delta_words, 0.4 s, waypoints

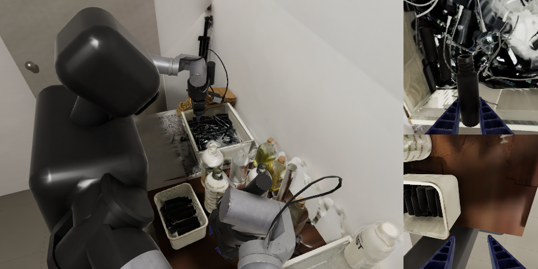R 36 708 301, -17 95 26, 38 30 -87, 39. L -21 794 931, 3 99 12, 16 11 -98, 23. Camera 906, 0 70 72, 100 0 0

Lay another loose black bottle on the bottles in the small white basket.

R right 0 tipaway 0 open 1 L left 14 up 51 near 85 tipnear 2 ccw 3 tipright 1 close 13
